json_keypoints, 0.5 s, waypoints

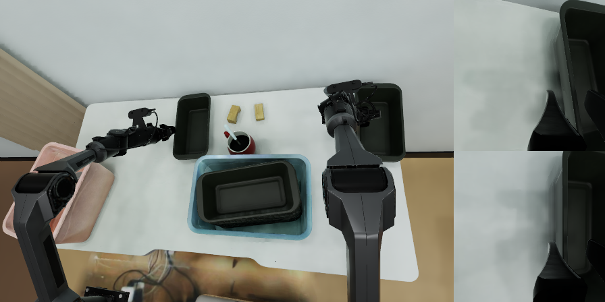R 545 -360 81, 29 -30 -91, -7 -95 30, 38. L 546 242 77, 55 -26 -79, -5 -96 29, 37. Camera 145 -218 880, 35 27 -90, 7 -96 -26
{"right": {"points": [509.5, -323.3, 189.8, 546.8, -332.1, 72.5, 542.9, -387.0, 89.6]}, "left": {"points": [479.7, 273.8, 172.0, 544.7, 214.9, 85.3, 547.4, 269.6, 69.0]}}

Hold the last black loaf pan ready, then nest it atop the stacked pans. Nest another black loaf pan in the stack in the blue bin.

{"right": {"points": [521.6, -335.0, 161.9, 561.3, -342.9, 45.4, 557.6, -398.0, 62.1]}, "left": {"points": [496.5, 259.9, 146.5, 560.7, 199.5, 60.2, 564.3, 254.4, 43.6]}}
